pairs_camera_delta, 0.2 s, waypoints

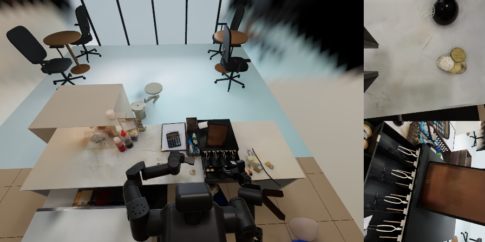R 351 331 1130, -26 -26 93, 95 -25 19, 107. L -33 376 1227, 0 64 77, -12 76 -64, 32. Camera 1243, 0 -64 -77

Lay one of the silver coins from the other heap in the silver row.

L: position x=+50 y=+1 z=-14 rotation rx=+0.0 ry=+0.5 rz=+0.9 grip=-1
